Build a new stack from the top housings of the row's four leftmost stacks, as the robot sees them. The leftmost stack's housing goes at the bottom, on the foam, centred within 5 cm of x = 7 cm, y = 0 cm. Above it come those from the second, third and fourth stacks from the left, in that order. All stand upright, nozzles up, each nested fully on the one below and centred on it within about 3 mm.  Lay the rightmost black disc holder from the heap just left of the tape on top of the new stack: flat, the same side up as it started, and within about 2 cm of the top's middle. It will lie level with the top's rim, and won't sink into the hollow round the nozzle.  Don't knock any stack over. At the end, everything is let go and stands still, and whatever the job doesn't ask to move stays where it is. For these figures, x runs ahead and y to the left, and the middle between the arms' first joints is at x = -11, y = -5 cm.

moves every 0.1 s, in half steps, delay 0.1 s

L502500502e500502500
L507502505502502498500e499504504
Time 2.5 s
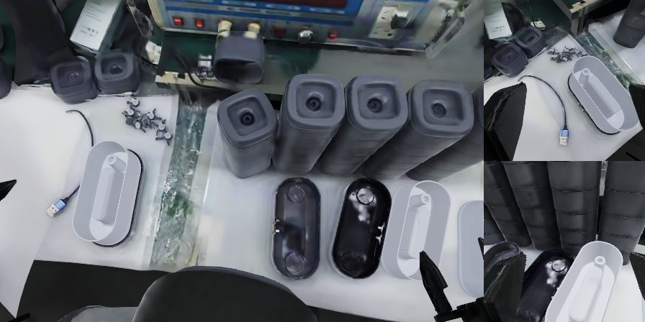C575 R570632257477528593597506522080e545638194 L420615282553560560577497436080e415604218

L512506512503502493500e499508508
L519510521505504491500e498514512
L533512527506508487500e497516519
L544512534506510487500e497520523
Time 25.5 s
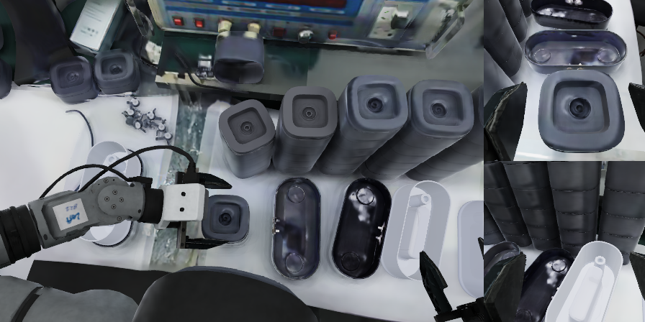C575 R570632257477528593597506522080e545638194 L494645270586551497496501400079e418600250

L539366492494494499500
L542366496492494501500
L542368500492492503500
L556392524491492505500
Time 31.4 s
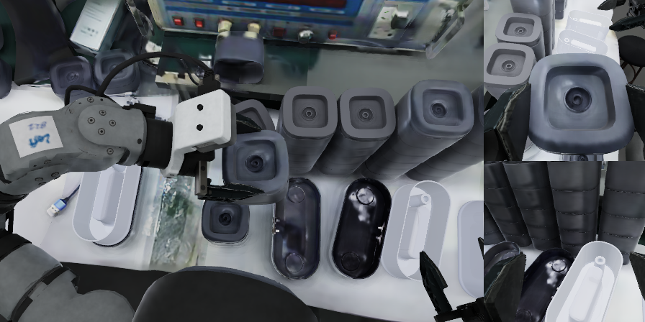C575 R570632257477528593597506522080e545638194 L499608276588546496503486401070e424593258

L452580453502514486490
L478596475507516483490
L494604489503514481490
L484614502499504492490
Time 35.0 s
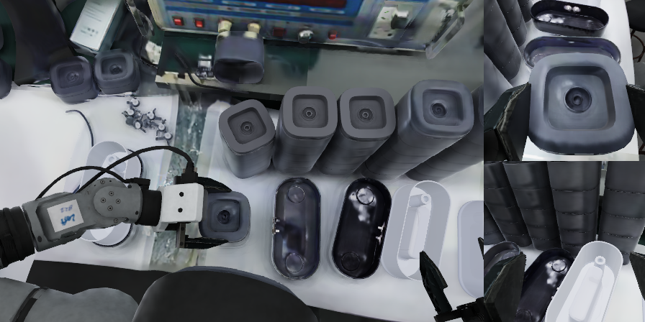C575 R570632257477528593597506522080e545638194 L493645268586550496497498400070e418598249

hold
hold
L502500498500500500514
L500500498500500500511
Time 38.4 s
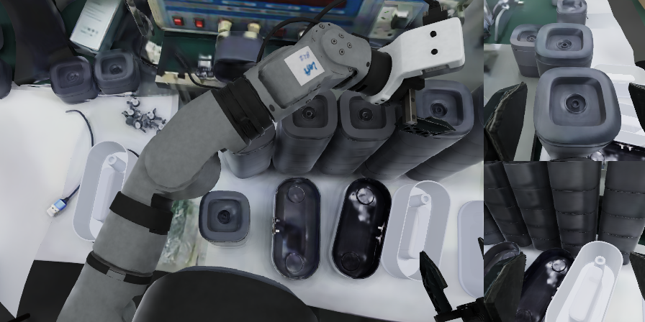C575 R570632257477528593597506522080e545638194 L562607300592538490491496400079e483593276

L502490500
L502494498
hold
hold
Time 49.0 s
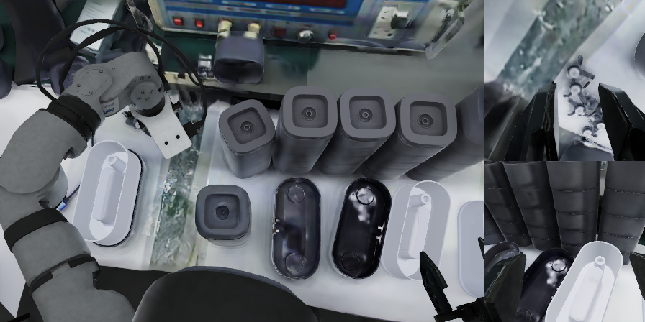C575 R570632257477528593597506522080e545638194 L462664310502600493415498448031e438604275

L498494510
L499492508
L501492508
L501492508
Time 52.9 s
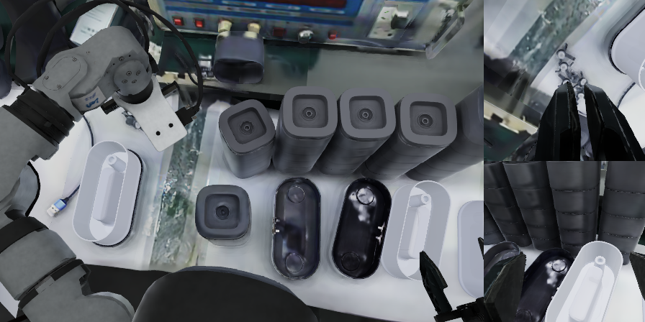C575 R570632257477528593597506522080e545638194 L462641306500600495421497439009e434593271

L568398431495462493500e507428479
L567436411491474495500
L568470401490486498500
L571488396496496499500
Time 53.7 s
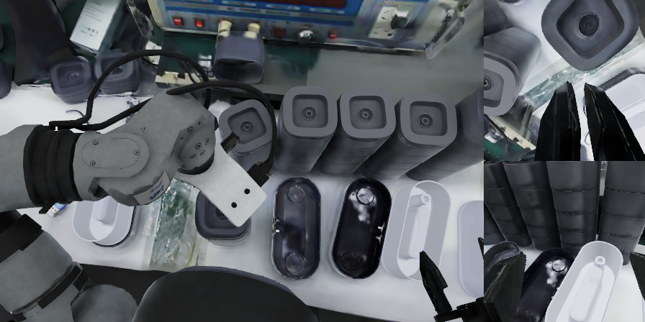C575 R570632257477528593597506522080e545638194 L486625277504600495432499427009e441577269

L526528456496496499500
L517528479
L510528488
L507516495
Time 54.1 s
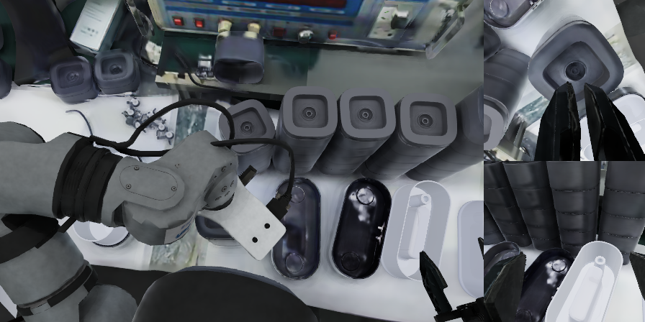C575 R570632257477528593597506522080e545638194 L490630270504600493433498425009e447575271

L506504499
L506498499
L506496499
L506496499
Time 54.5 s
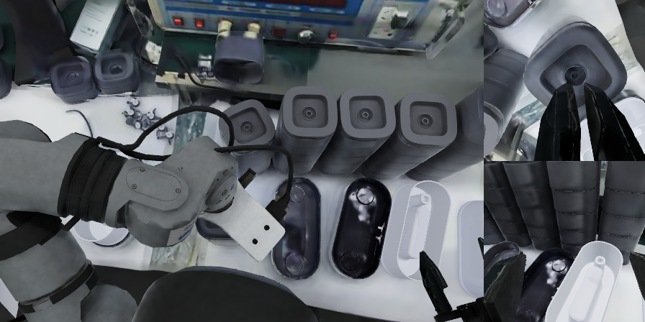C575 R570632257477528593597506522080e545638194 L490632269504600494434498425009e447575271

L506496499
L506496501
L504498501
hold
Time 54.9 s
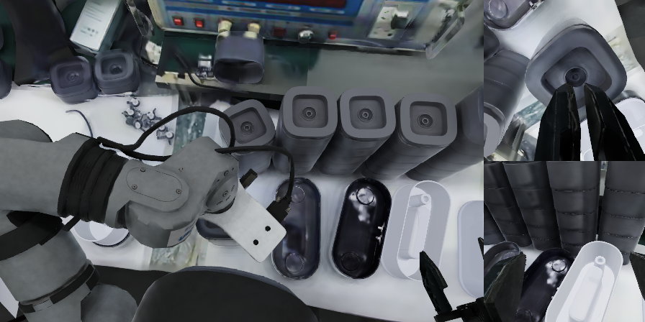C575 R570632257477528593597506522080e545638194 L490631269504600494434498425009e447575271

hold
hold
L498478502
L495458507
L471458537500508500505
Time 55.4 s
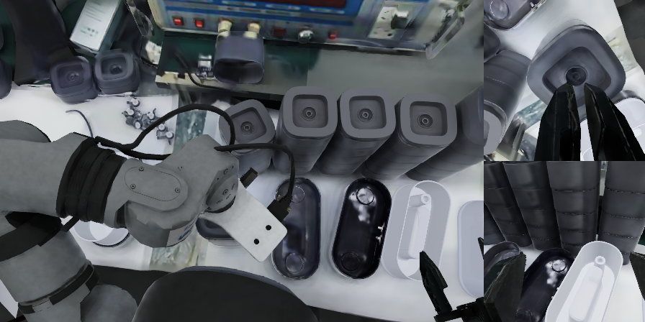C575 R570632257477528593597506522080e545638194 L490629269505600493434498425009e446575271

L448472569504516501505
L425488592507524503509
L414494602507528507507
L409500607507530507509
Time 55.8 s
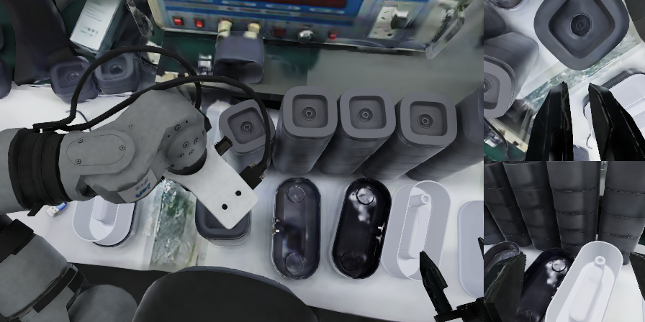C575 R570632257477528593597506522080e545638194 L482624280506600492429499430017e437578267

L407500609507530507507e485516496
L417524604507530505509e499514508
L422548597505528505506
L446582573503518504500
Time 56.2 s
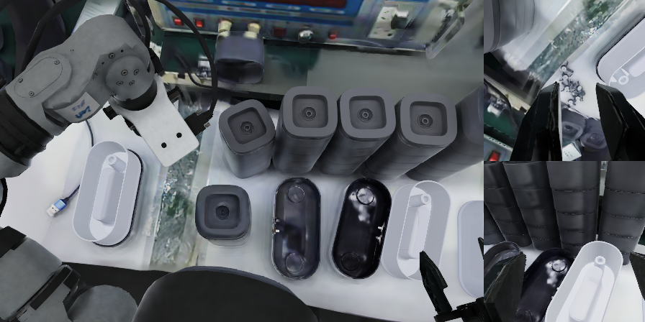C575 R570632257477528593597506522080e545638194 L465628301503600493417499444029e434584267

L464596556505510503500
L485608535504504501500
L496614525
L501608520
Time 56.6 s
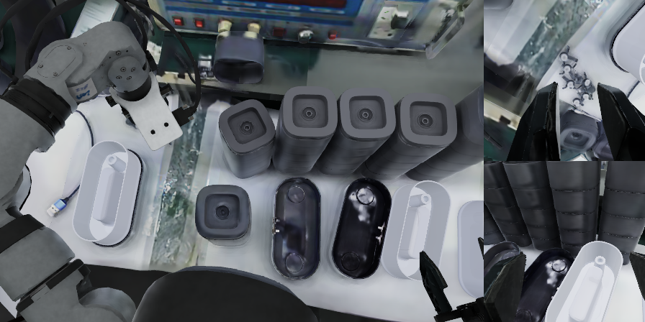C575 R570632257477528593597506522080e545638194 L462648308502600494415498447029e437591273

L501598520
L498570516
L498546512
L497518509
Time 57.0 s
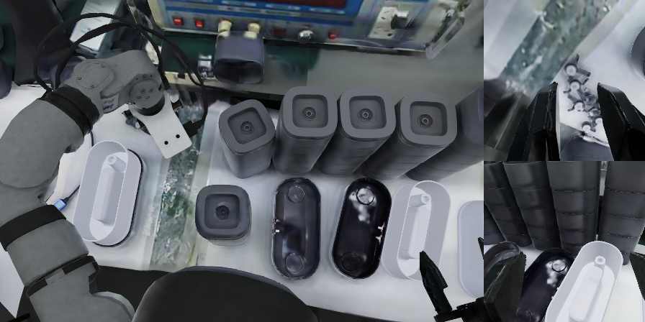C575 R570632257477528593597506522080e545638194 L462662310502600494415499447029e440598276

L497506505
hold
hold
hold
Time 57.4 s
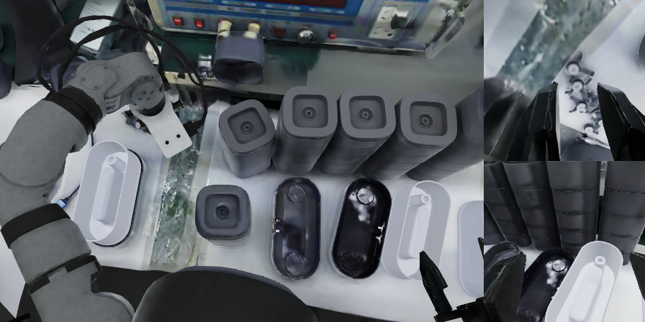C575 R570632257477528593597506522080e545638194 L462664311502600495415499447029e440599276

hold
hold
hold
hold
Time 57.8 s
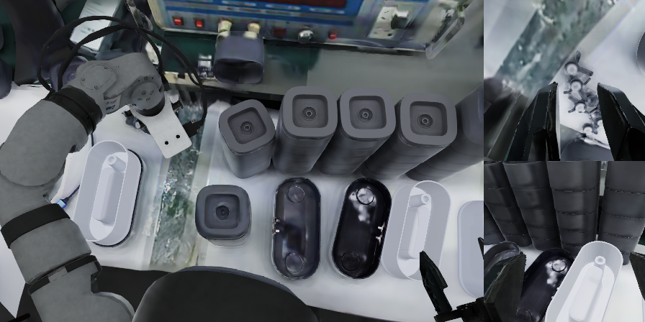C575 R570632257477528593597506522080e545638194 L462664311501600495415499447029e440599276

hold
L502502502
L502506502
L500510502
L498514502
L496516503
L496512503
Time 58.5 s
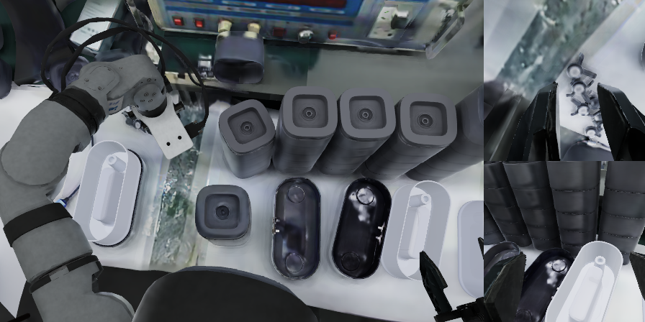C575 R570632257477528593597506522080e545638194 L462665311502600496415499448029e441600277

L496510503
L498512500
L498514500
L496516501
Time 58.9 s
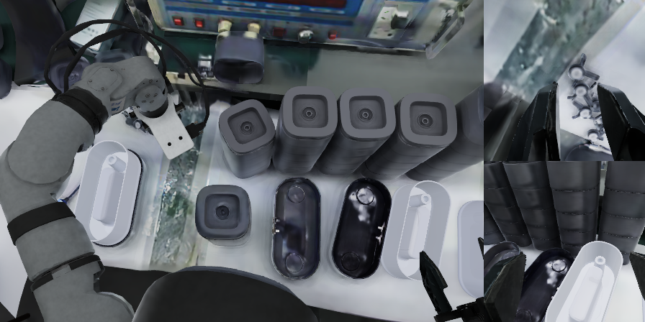C575 R570632257477528593597506522080e545638194 L462667311502600496414499448029e442601277

L496514501
L496510501
L498510500
L498514500
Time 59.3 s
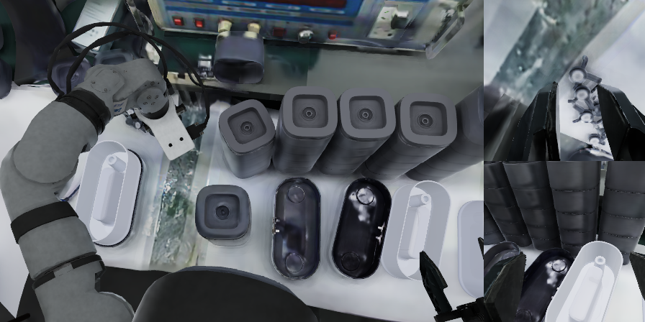C575 R570632257477528593597506522080e545638194 L462669312502600496415499448029e442602277

L496516499
L496516501
L496514501
L496512501
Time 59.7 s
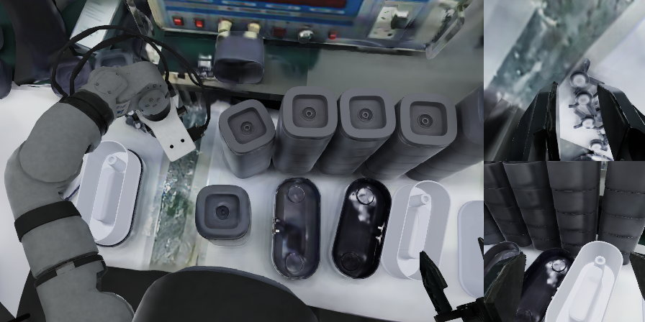C575 R570632257477528593597506522080e545638194 L463671312502600496414499448029e443603278

L494512499
L496514499
L496514499
L496512499
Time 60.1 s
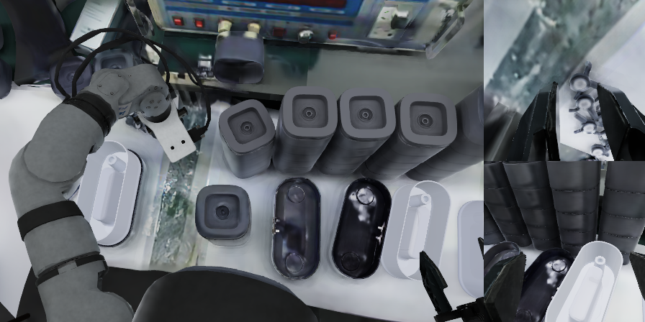C575 R570632257477528593597506522080e545638194 L463673312502600496414499448029e444604278

L496512499
L496512499
L496512501
L494512499
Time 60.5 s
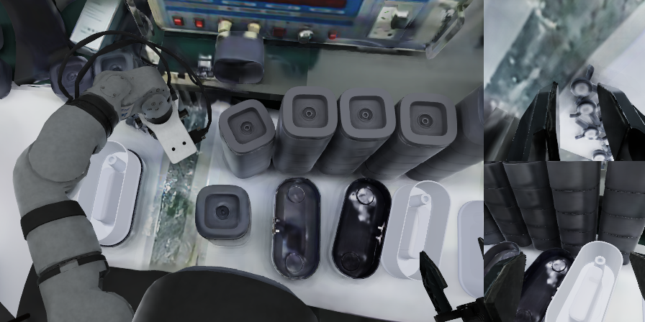C575 R570632257477528593597506522080e545638194 L463674312502600496414500448029e444605278

L496512499
L494512499
L494512499
L494512499
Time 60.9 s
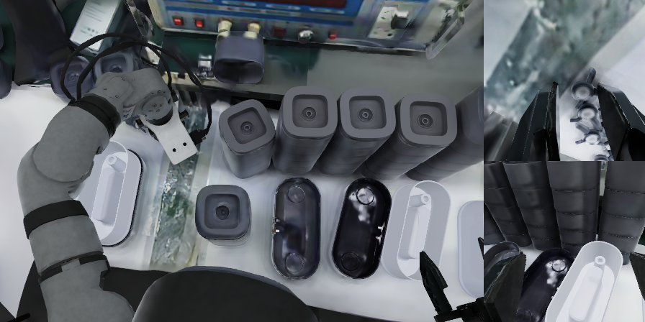C575 R570632257477528593597506522080e545638194 L463676312502600496414500448030e445606278

L500500500500500500500
L500500500
hold
hold
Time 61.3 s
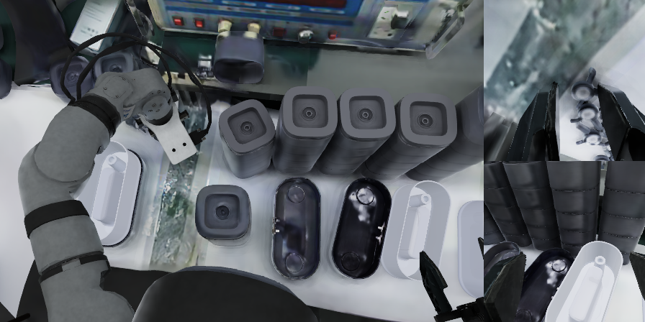C575 R570632257477528593597506522080e545638194 L463676312502600496414500449030e445606278

L494500501
L490498502
L492498499
L492500501
L496500501500498500480
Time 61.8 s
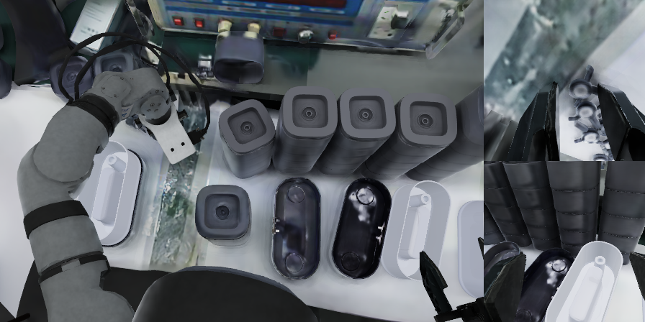C575 R570632257477528593597506522080e545638194 L462676312502600496414500449030e445606278

L498500500500500500480
L498500500500500500489
hold
hold
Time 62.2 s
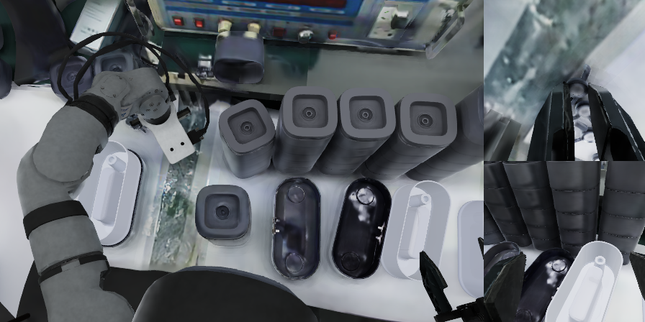C575 R570632257477528593597506522080e545638194 L462676312502600496414500449014e445606278

hold
L498490500500500502505
L498478498
L500456498
L502440500
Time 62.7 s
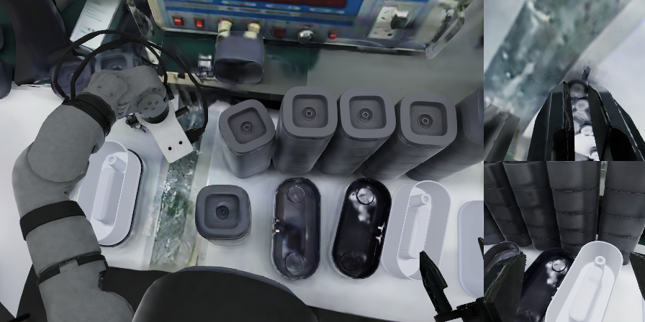C575 R570632257477528593597506522080e545638194 L461673312501600496414499449014e444605278

L508458497
L512480496
L512494498
L510494500
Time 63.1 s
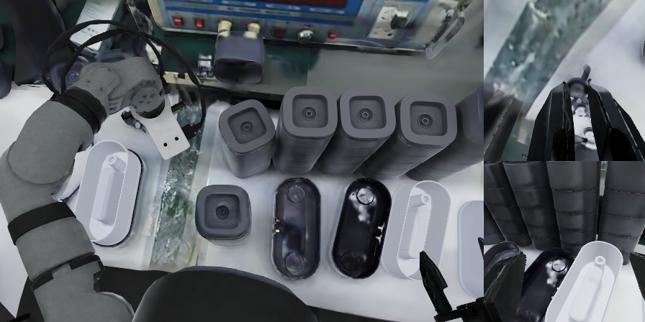C575 R570632257477528593597506522080e545638194 L460668312500600496414498449014e442601277

L510494502
L510494502
L507496503
L504496501
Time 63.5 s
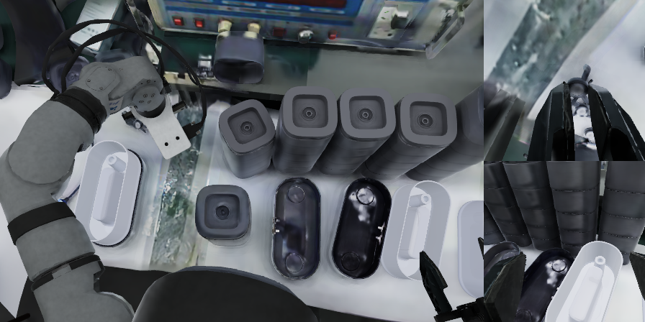C575 R570632257477528593597506522080e545638194 L461667312501600496414499449014e442601277

hold
hold
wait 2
L497476496
L497454494
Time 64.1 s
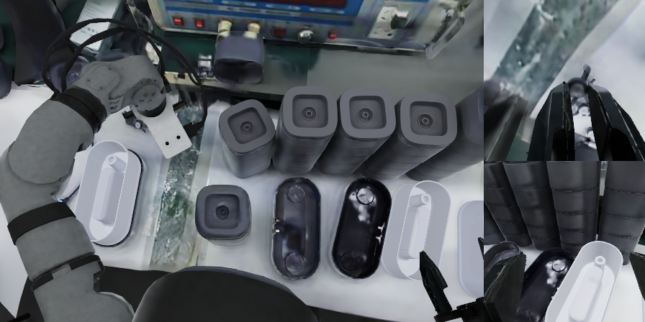C575 R570632257477528593597506522080e545638194 L461666312501600496414499449014e441600277

L502418486500498498500
L507398477498496498500
L521386462496482499500
L535386452492472499500
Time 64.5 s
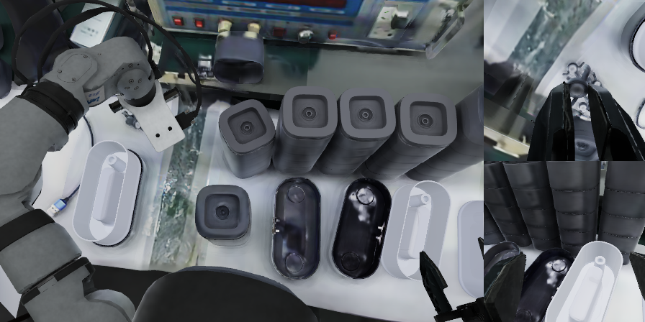C575 R570632257477528593597506522080e545638194 L462647310502600498416501445014e437591272

L547390440491462497500
L553394433490460498500
L560420418492468499500
L567446407492478499500
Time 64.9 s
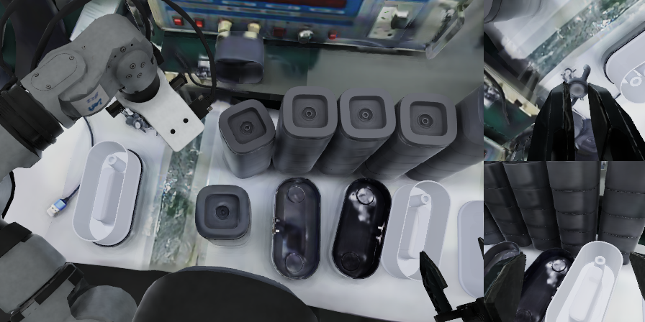C575 R570632257477528593597506522080e545638194 L469629301505600497429501430014e435582268

L569480394494488501500e520452483
L568500392496494503500e533452489
L563520393495496505500
L556526400492494503500
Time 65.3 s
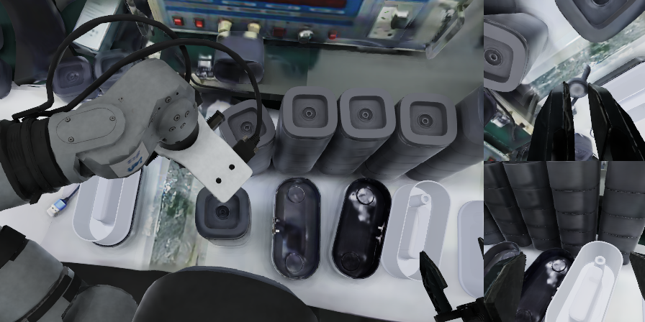C575 R570632257477528593597506522080e545638194 L483623283506600496432501426014e439573265

L543526427
L529532451
L515536478
L509540491
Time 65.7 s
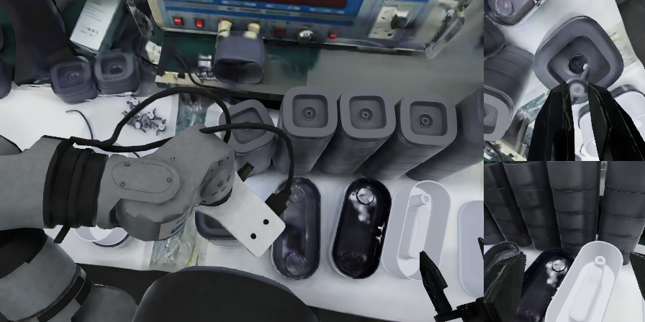C575 R570632257477528593597506522080e545638194 L490628270505600494433499425014e446570266

L504526499
L502514502
L501506504
L501506504
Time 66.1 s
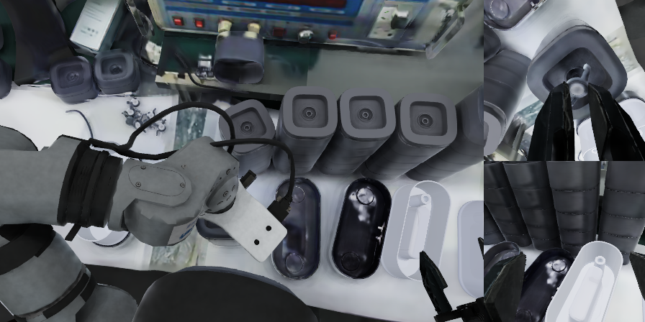C575 R570632257477528593597506522080e545638194 L490631269505600494434499425014e448570268

L501506504
L501506504
L501504504
hold
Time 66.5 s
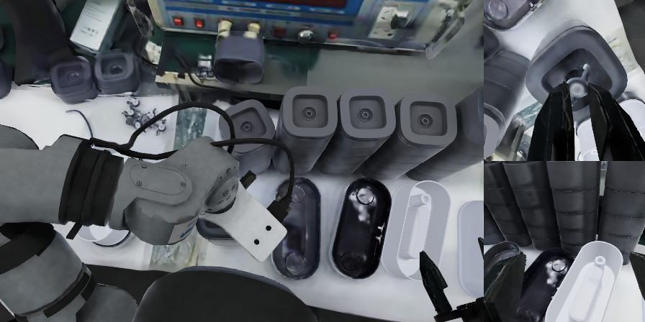C575 R570632257477528593597506522080e545638194 L490632269505600493434498425014e448571268

hold
hold
hold
hold
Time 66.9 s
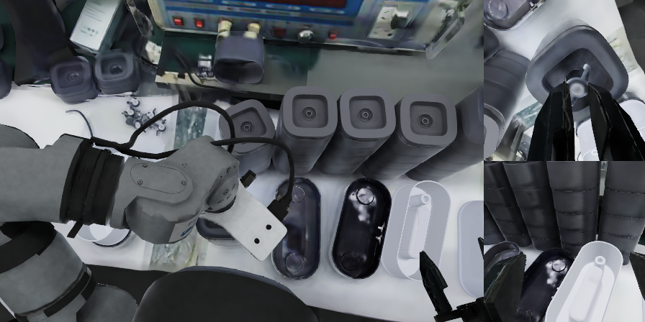C575 R570632257477528593597506522080e545638194 L490632269505600493435498424014e448571268

hold
hold
hold
L500500498500500500517
L500500500500500500517
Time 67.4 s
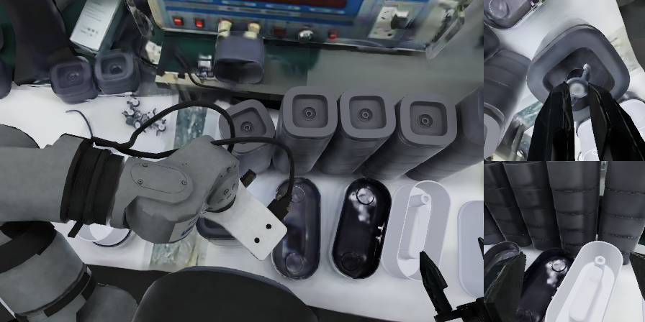C575 R570632257477528593597506522080e545638194 L491632269505600494435498424020e448571268

L500500498500500500510
hold
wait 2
L496476499
L492454501
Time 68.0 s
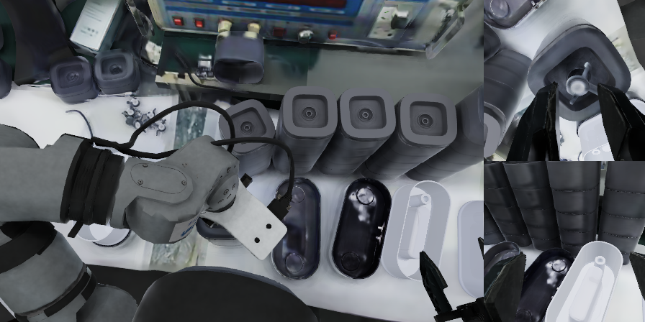C575 R570632257477528593597506522080e545638194 L490632269504600494435498424030e447571268

L462446514
L432454529
L404470535
L396480534503504506500
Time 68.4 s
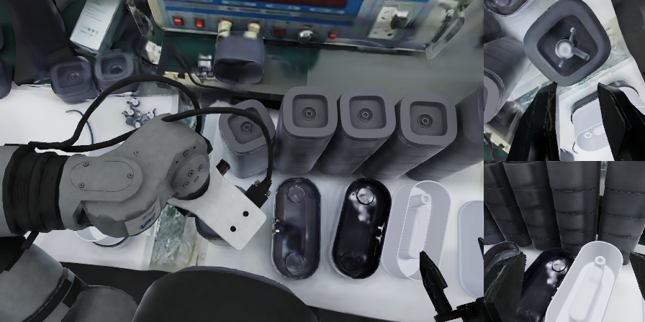C575 R570632257477528593597506522080e545638194 L482623272507599493436499423030e438572262

L415488529503506506500
L439490524503506506500
L468494513503504506500
L485498506
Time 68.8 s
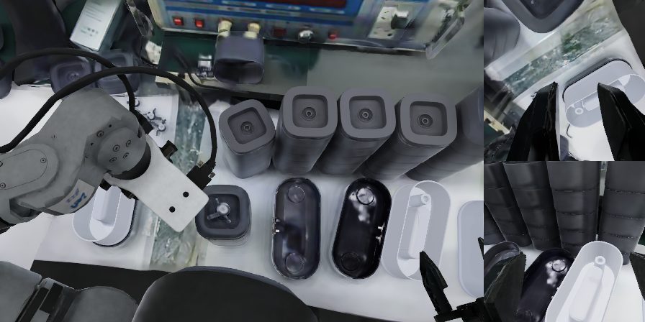C575 R570632257477528593597506522080e545638194 L469621276507600493435499424030e427578256

L496500503
hold
hold
hold
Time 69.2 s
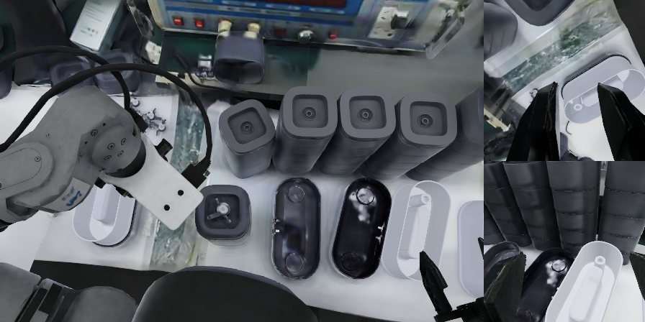C575 R570632257477528593597506522080e545638194 L468621277505600494435499424030e426579255

hold
hold
hold
hold
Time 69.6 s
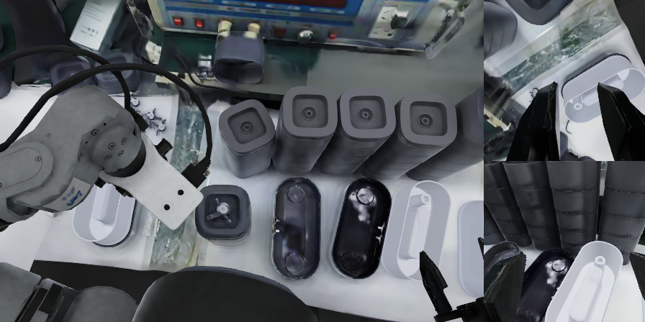C575 R570632257477528593597506522080e545638194 L468621277505600494435499424030e426579255

hold
hold
hold
hold
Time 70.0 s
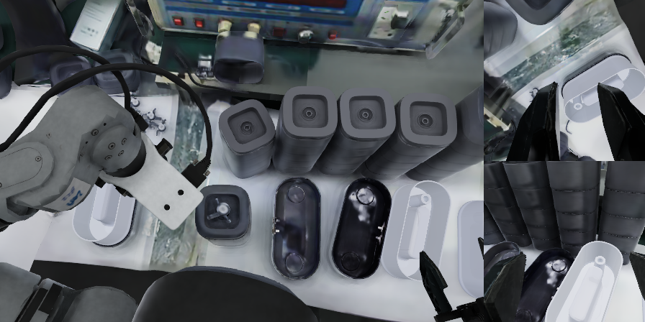C575 R570632257477528593597506522080e545638194 L468621277505600494435499424030e426579255

hold
hold
hold
hold
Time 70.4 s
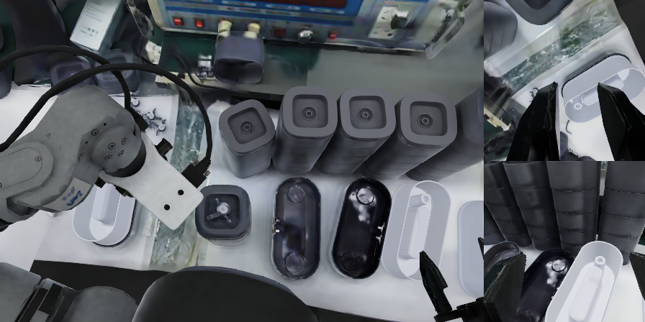C575 R570632257477528593597506522080e545638194 L468621277505600494435499424030e426579255

done
